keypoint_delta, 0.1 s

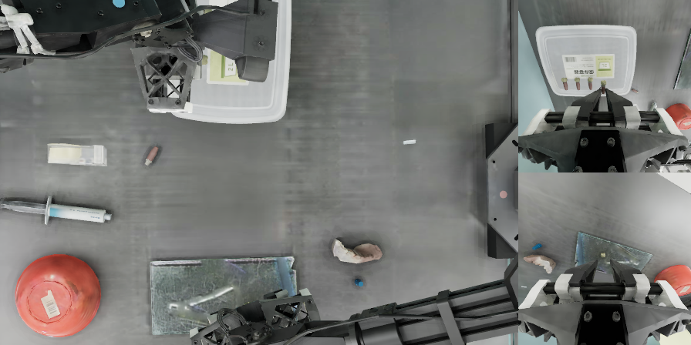R 54 806 -177, -1 100 -1, -95 -1 -32, 23. L -27 744 148, 19 98 -1, -4 0 -100, 7. Camera 859, 8 100 1, 100 -8 0

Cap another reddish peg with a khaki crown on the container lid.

R501526500504500502496499498 L508509500488502508487502493
